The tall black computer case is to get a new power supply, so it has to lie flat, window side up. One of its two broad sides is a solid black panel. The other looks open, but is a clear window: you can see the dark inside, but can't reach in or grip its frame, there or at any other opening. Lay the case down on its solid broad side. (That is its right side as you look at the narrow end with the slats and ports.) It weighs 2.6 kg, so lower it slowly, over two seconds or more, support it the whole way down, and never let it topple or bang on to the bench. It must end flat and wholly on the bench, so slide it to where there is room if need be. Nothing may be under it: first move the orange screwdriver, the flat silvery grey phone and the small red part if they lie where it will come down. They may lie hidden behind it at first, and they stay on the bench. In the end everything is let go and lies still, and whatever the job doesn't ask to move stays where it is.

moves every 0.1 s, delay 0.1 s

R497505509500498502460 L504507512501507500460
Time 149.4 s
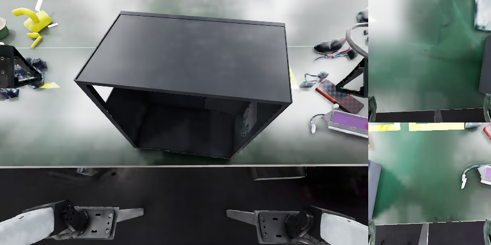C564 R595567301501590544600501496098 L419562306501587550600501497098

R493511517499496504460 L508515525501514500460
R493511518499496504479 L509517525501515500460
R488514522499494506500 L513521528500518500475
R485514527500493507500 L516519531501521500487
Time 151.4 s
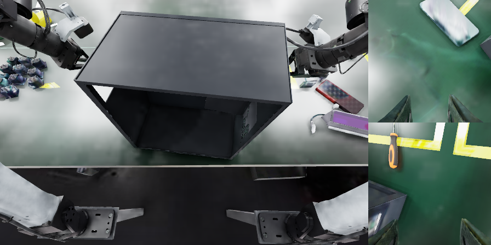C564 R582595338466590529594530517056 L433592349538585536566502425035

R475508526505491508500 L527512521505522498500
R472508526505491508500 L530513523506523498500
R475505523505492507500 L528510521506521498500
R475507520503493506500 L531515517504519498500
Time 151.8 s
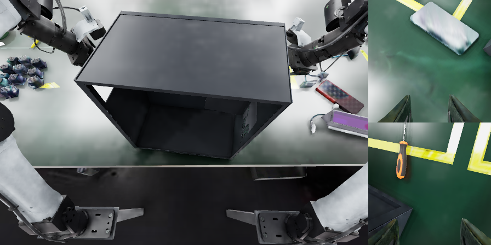C564 R576601344459587526590536523056 L439598356545584530551504414035

R475506518504494506500 L534515517504518497500
R473506519505494506500 L539517518505518497500
R478503515504495506500 L532513513504514497500
R477507511502496506500 L533514510503513497500
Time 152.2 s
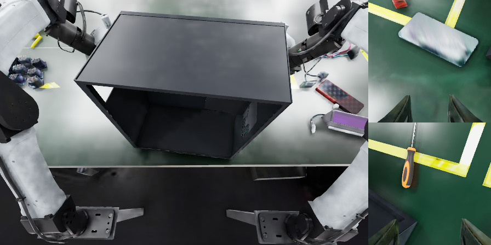C564 R569606348454585525588539529056 L448605360549584523537504407035

R476509511501496506500 L535512512505514497500
R471513510500495506500 L541516512505515497500
R476512507500496506500 L535513509504513497500
R476512508500497506500 L535514508504513497500
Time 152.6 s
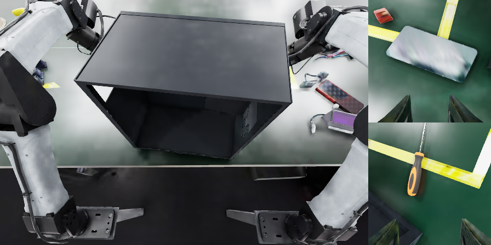C564 R563610351451584523585541532056 L458611362551584518525505403035

R475513506500497506500 L537513509504513497500
R472518505498496506500 L541515509504514497500
R475518502497496506500 L536514506503512496500
R479515502498497505500 L531513503502511496500
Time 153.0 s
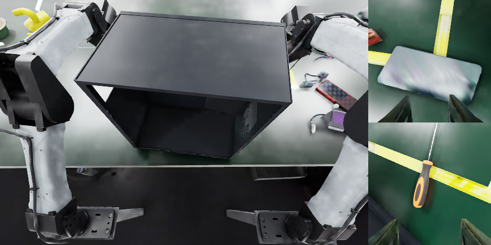C564 R558613354448582524583543535056 L466616365553584514516507402035

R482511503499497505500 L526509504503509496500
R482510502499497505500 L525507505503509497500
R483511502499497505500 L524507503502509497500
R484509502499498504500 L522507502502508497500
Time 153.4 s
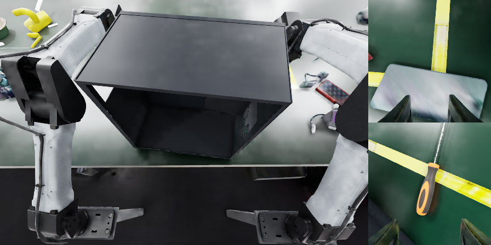C564 R553618354445581521581546536056 L474620365554583511508508401035

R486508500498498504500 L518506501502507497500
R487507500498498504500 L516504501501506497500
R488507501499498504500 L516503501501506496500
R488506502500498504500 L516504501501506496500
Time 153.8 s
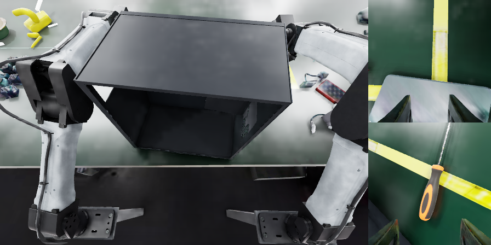C564 R551620355444580520581547536056 L478622366554583509503509400035

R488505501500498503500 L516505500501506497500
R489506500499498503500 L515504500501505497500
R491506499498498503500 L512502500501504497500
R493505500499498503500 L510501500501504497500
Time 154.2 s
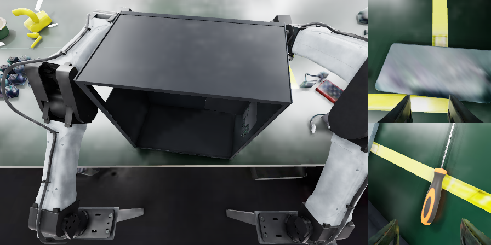C564 R550620355443580520580547537056 L480624366555583508501509400035

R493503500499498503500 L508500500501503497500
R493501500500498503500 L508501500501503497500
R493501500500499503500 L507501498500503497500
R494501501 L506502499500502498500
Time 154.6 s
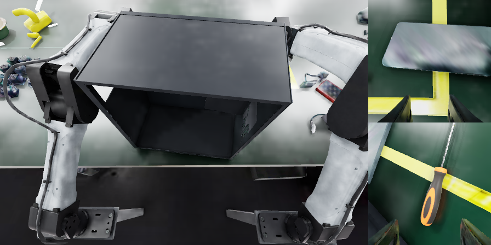C564 R549621355443580519579548537056 L481623366556583507500509400035

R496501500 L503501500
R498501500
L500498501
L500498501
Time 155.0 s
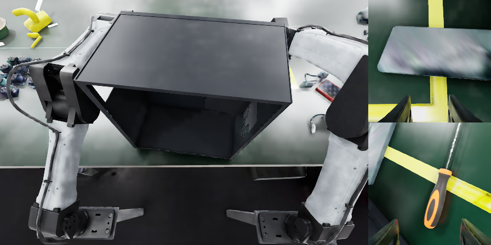C564 R548621355441579519578550537056 L482624366557582506498508400035

L500498501
L500498501
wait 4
R499507498500499499495 L507503500498496495505
R497514497500499499495 L514507501497493490505
R496522493499499499493 L518511494492490487500
R495526491498499499495 L521502491491488485500
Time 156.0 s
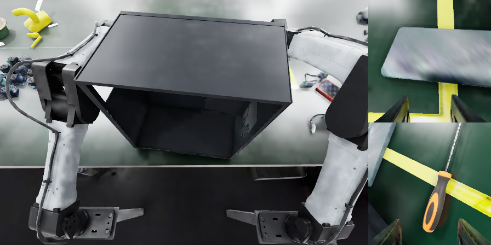C564 R547623356441578520578550538050 L485630368561579509501510401039

R494525493497499499495 L522493492492487484500
R493523495 L521490493492487483500
R492521498 L517497492491489486500
R491518498 L513508489490491488500
